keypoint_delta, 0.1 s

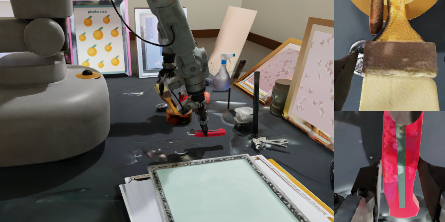R 144 537 1100, 23 97 10, -10 -7 99, 29. L -1 482 1397, -8 100 3, -62 -2 -79, 74. Camera 600, 0 38 93, 100 0 0

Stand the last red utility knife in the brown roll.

R485494497481499548491500489 L500500500497500495504500505
